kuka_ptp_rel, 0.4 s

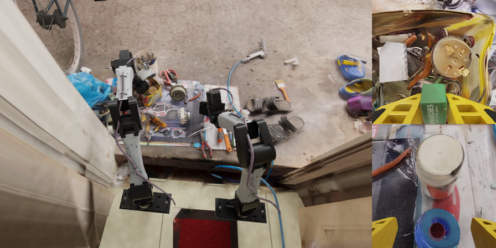R joints 21 111 65 0 12 13, 474 -56 67, 72 6 -69, 6 -100 -3, 66. L joints 15 141 135 -68 17 55, 533 298 98, 34 -20 -92, -66 -75 -8, 18. Camera -132 33 924, 50 3 -87, 9 -100 2

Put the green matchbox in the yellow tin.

R: PTP_REL {A1 -0.08, A2 0.04, A3 0.10, A4 -0.04, A5 -0.06, A6 -0.06}
R: GRIP(67.0)
L: PTP_REL {A1 0.08, A2 0.11, A3 -0.04, A4 -0.17, A5 0.39, A6 0.36}
L: GRIP(0.0)
